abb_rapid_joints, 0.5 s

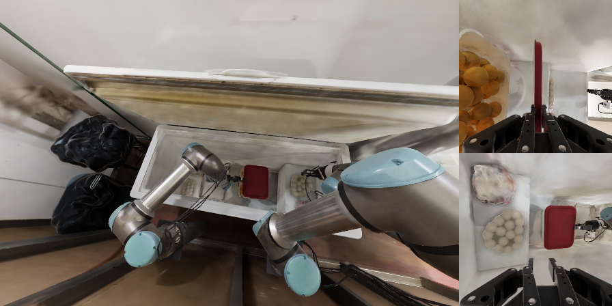R joints 43 -61 130 -150 -71 -48, 430 -453 529, 15 33 -93, 2 94 33, 31. L joints 61 9 82 -84 -215 -86, 424 -72 212, 5 -100 -7, 5 -7 100, 12. Camera 172 -72 1448, 36 11 -92, 11 -99 -8
T_ROB_R: MoveAbsJ [43.0,-60.6,129.9,-150.0,-71.0,-48.4], vmax, fine, tool0;
T_ROB_R: g_MoveTo 31.3;
T_ROB_L: MoveAbsJ [60.9,8.9,82.3,-83.7,-214.9,-86.3], vmax, fine, tool0;
T_ROB_L: g_MoveTo 12.0;

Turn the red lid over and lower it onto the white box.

T_ROB_R: g_MoveTo 30.5;
T_ROB_L: MoveAbsJ [64.4,18.2,71.5,-81.2,-211.7,-82.2], vmax, fine, tool0;
T_ROB_L: g_MoveTo 0.0;
